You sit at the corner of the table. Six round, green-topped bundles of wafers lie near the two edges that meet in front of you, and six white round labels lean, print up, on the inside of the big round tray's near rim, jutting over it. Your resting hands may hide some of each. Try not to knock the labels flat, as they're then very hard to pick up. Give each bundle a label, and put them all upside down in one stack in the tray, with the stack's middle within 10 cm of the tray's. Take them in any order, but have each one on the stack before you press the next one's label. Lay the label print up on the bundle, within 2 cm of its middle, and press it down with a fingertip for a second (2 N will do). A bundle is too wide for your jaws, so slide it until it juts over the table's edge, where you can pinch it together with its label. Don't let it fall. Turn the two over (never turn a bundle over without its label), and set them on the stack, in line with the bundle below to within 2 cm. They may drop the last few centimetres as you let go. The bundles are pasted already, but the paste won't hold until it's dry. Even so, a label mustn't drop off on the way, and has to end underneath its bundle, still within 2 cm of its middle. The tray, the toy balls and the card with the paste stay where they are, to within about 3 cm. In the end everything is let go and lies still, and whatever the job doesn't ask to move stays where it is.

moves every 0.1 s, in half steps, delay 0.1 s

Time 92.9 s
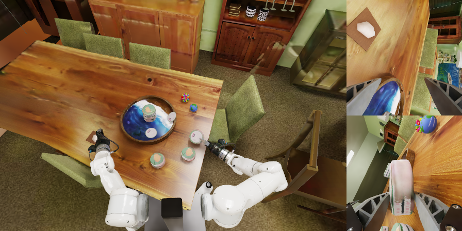C556 R540792405426511566544582536035e610717317 L386765400469543585485410540068e448771280

R400440553558490448490
R402444554558490448490
R400446553558490448490
R400450555558488446490
R400452555558488446490
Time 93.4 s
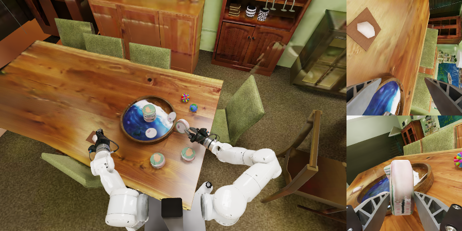C556 R515780419426513566567522571035e601709330 L386765400469543585485410540068e448771280

R401454557560488446490
R399458558557488445490
R402462561557488445490e423468552
R403462563557488445490e418476545
R404466566557488445490
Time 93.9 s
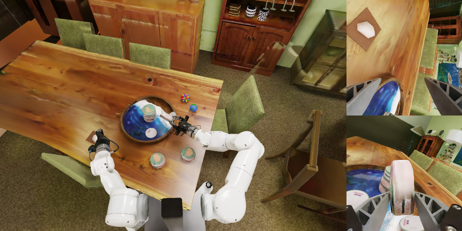C556 R489772434426518565550451571035e580700346 L386765400469543585485410540068e448771280

R402466567559484444490
R410476565556484443490
R413478568557486445490
R420482563556484447490
R427488559552484448490
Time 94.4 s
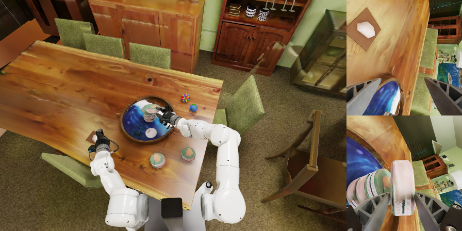C556 R463767449427524564502407537035e556696353 L386765400469543585485410540068e448771280

R452496546538488462490
R469494534525492475490
R493496522513498487490
R499494509
R503498503
